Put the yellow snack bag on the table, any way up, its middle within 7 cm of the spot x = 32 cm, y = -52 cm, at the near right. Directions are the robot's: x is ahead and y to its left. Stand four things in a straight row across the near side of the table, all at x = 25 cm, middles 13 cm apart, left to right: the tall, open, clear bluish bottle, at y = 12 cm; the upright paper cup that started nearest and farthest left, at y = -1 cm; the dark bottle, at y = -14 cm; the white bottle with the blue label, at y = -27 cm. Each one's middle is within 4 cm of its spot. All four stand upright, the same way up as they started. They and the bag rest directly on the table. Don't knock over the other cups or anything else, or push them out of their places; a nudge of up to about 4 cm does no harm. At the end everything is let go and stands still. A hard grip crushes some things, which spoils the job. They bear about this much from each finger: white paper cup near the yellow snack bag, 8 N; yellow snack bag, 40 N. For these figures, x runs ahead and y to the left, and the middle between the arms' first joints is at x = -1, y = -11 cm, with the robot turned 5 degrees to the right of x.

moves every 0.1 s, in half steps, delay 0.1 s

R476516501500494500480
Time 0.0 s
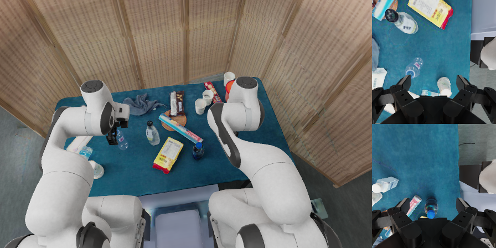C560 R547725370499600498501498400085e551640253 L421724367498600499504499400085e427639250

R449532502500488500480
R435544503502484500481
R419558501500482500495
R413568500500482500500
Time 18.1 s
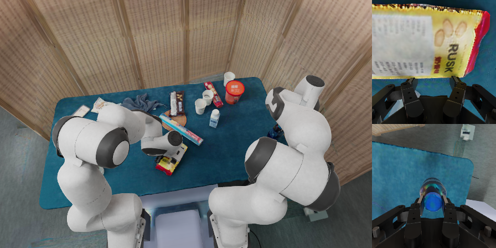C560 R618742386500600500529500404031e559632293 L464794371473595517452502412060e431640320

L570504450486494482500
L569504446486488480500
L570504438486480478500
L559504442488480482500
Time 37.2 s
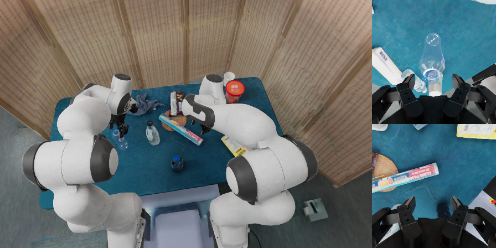C560 R515750390484598486561499421065e548632296 L408754386471591470573500431070e425633302

R557500565496484500500 L497506506
R558500569496484500500 L501500506
R558500571496482500500 L503494506
R563498578494480501500 L504492504
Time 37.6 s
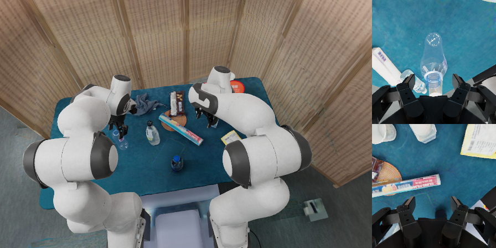C560 R522750399482597483568499426065e548633305 L408756386472591469573500432070e425634304

R553498565496484500500 L502494502
R556498569496484502500 L500496498498500500460
R556500571496482502500 L498498496498500500460
R560498575494482503500 L499498494498500500460
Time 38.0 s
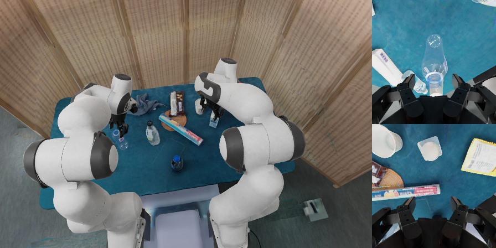C560 R530750408482596479574499433065e547636314 L408755387471591470573500432062e425634304

R551496566496486502500 L498498496498500500460
R547498562496486502500 L500498496498500500461
R540498555496488502500 L500498498500500500471
R535496548496490502500 L500504496500500500477
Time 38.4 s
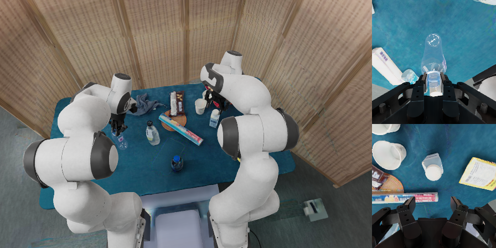C560 R537751417481595475579499439065e547639324 L408755387471591469573500432021e425634304

R531494542498492502500 L500506496500500500481
R528492535498492502500 L500506496500500500481
R525492529498494502500 L500504496500500500481
R521492525 L500504496
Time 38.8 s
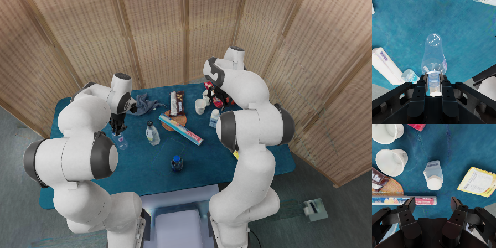C560 R541751422481594473582500443065e547642330 L408755387471591469573500432019e425634304

R519492524500496502500 L500504496
R520492522 L500504496
R520492522500496502500 L500504496
R516490518 L500504496
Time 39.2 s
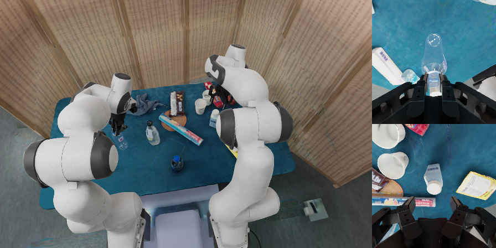C560 R543751425481594471584500445065e548644333 L408755387471591469573500432019e425634304

R513492514 L500504496
R509492509 L500504496
R507492507 L500504496
R507490505 L500504496
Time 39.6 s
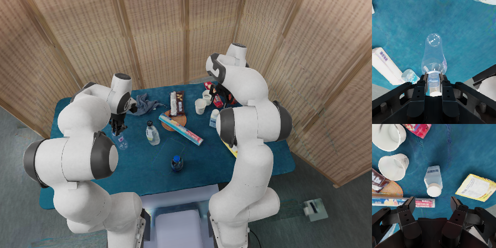C560 R544751427481594471584500446065e548645334 L408755387471591469573500432019e425634304

R507490505 L500504496
R506490503 L500504496
R504494502 L500504498
L500504498
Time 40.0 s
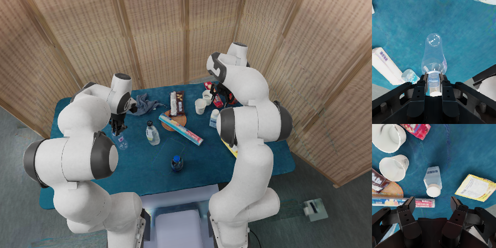C560 R545750427481594471584500446065e548645334 L408755387471591469573500432019e425634304

L500504498
L500504498
L500504496
L500504496
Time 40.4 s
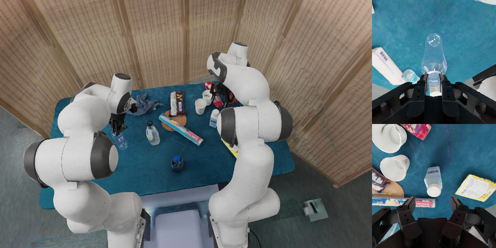C560 R544750427481594471584501446065e549645334 L408755387471591469573500432019e425634304

L500504496
L500504498
L500504498
L507474479
L513442461
L520436434
L530434415
L537440408
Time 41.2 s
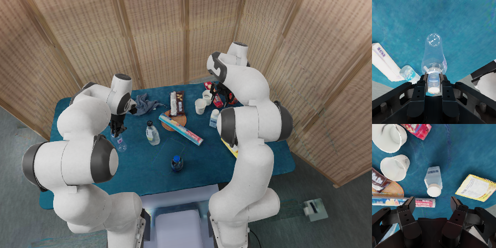C560 R544750427480594471584501446065e549645334 L408752382470589467573500432019e426633300

L542454400505502494490
L542464396505502494490
L542472400505502494490
L542478400505502493490
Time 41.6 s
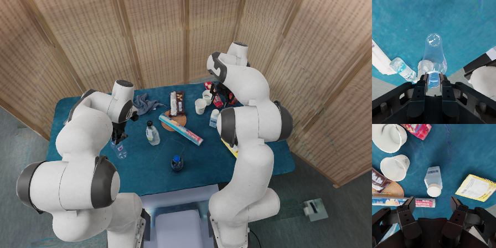C560 R544750427481594471584501446065e549645334 L411748369469589467574501432019e429632286

L544480400505502493490
L541480404505502493490
L541484408505502493490
L540488418505502493490
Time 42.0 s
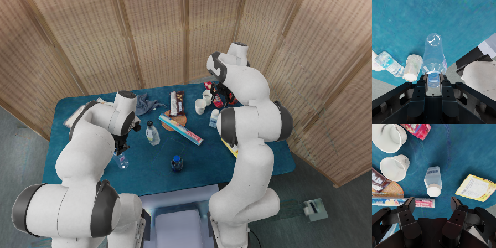C560 R545750427481594471584501446065e549645334 L415748356469589467574500432019e431633272

L536490434505502493490
L532500451507502493490
L528508465505502493490
L527512473505502493490
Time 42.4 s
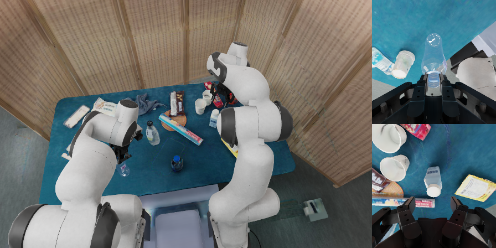C560 R545750427481594471584501446065e549645334 L417749346469589467573500432019e432635262

L526508485507502493490
L525508495507502493490
L524506501507500493490
L524506503507500493490
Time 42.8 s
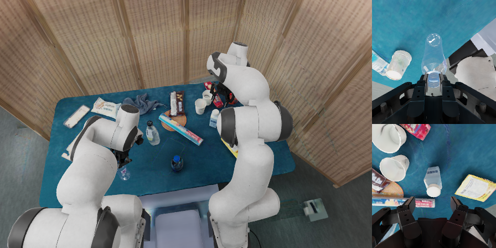C560 R545750427481594471584500446065e549645334 L418752343468589466573500431019e432636260

L524508505507500493490
L524506505507498493490
L524502505505498494490
L523496507505498494490
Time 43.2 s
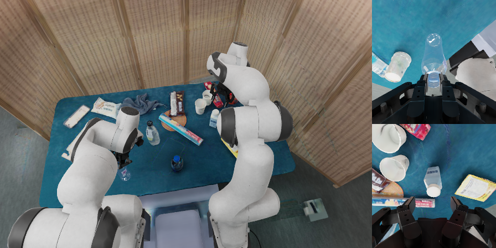C560 R545750427481594471584500446065e549645334 L418754342469589467573500431019e432636260

L525494509505498494490
L525494509505498494490
L523494509505498493490
L523494509505500493490
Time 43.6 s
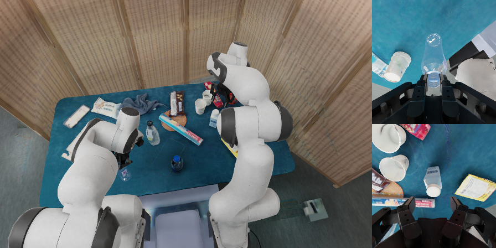C560 R545750427481594471584500446065e549645334 L418754342469589467573501432019e432636260

L517498506505500494490
L510502503
hold
hold
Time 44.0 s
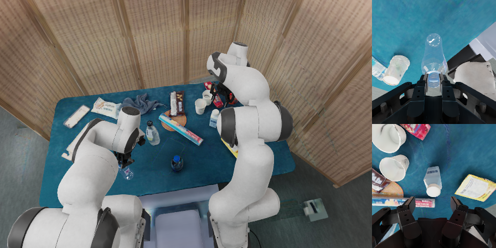C560 R545750427481594471584500446065e549645334 L421755343471590469573500432019e432636260

L500502500500500500540
L500502500500500500540
L500502500500500500540
L500500498500500500540
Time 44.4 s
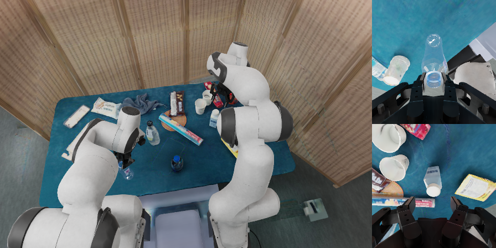C560 R545750427481594471584500446065e549645334 L421755344471591469573500432035e432636260

L498500496500500500529
L498500496500500500517
L496500498500502500505
hold
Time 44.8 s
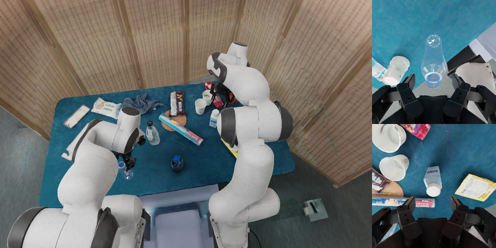C560 R545750427481594471584500446065e549645334 L421755344472591469573500432070e432636260

hold
hold
hold
hold
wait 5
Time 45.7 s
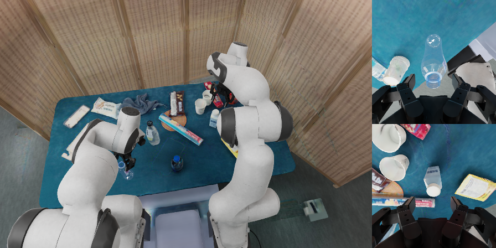C560 R545750427481594471584500446065e549645334 L421755343471591469573500432070e432636260

hold
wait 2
R497522494 L507472509
R492542485 L516446518
R492542485 L518444518
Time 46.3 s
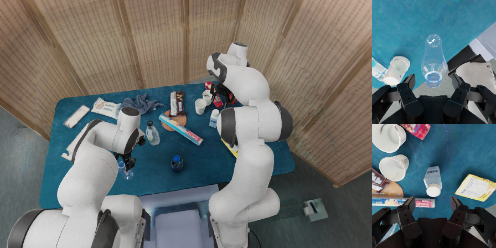C560 R545751427481594471584500446065e549645334 L421754344471591470573500431070e432636259

R490548483 L496432520
R488548484 L472428519
R489544489 L460434515
R489540491 L434442513
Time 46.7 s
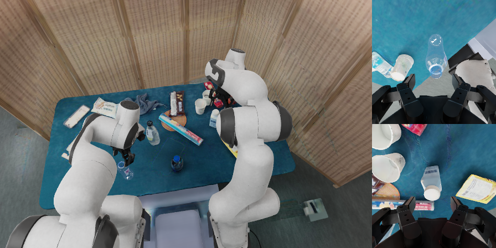C560 R543757424482594471584500446065e548645334 L421746346471591471572501431070e431637256

R491536493 L416452508
R490534497 L407460505496496504500
R490532499 L401466503496496504500
R490532501 L397468500496496504500
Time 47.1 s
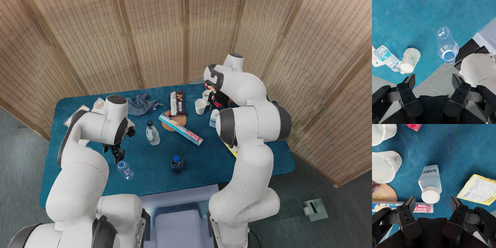C560 R543762422482594471584499446065e548645334 L410740348472592472572501431070e432638254

R490532501 L399468500496498504500
R492526503 L399470500
R493520505 L399470502
R495514509 L403472503
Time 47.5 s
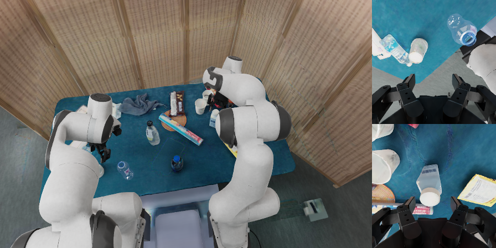C560 R542765420483594471584499446065e548645334 L396736347471591471572500431070e432638254

R495510511 L425478505
R495510509 L435482507
R493506509 L443486507
R495504509 L443488509
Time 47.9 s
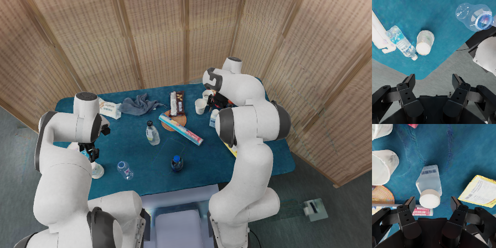C560 R542766420483594471584499446065e547646335 L387734347472592471572501431070e433638254

R497500510 L447490508496498502500
R499498508 L451492508494496501500
R499496506 L455494509494496501500
L456496511494498503500
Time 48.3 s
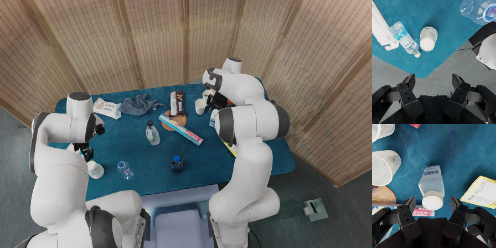C560 R541767421481594472584500446065e547646336 L382732346472592472572501431070e433638254

L458496511494498503500
R502498496 L458498511494498501500
R502500496 L458498511494496501500
R500500496 L462500512492496501500
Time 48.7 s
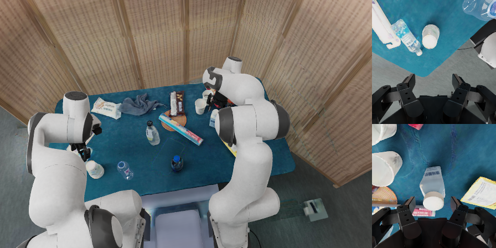C560 R541766422481594472584501446065e547646336 L379731346472592473572502431070e433638254

R500500496 L468502512492496503500
R498498496498500500460 L472502513492498503500
R498498496498500500460 L477502511492498503500
R498498498498500498460 L477502511494498503500
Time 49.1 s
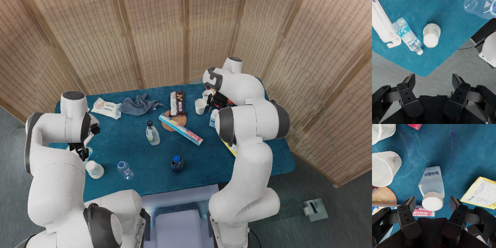C560 R542767422481594472584500446056e548647336 L378731346472592472572501431070e433637255

R500498498498500498460 L477502511494498503500
R500496500500500498465 L481504510494496501500
R502498498500500498465 L487506507494498501500
R502498500500502498465 L493506505
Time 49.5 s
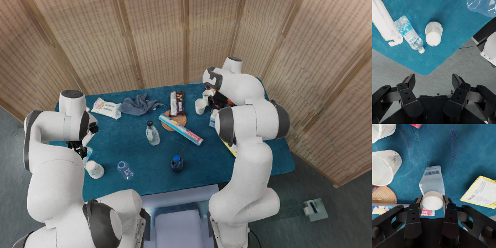C560 R541767422481594471584500446035e547647336 L375730347471591471573501431070e433636258

L498504502
hold
L502498496
L502496496
